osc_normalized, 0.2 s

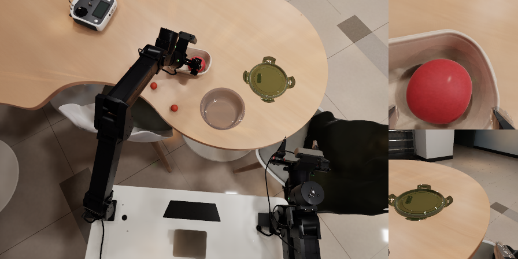R 246 -323 153, 99 -11 -11, -11 -99 3, 88. L 564 46 65, 38 -53 -76, -50 -81 31, 80. Camera 23 9 915, 30 1 -95, 7 -100 2

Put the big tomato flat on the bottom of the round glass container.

[0.000, 0.000, 0.000, 0.000, 0.000, 0.000, -1.00, 0.049, -0.066, -0.093, -0.002, -0.007, 0.001, -0.83]
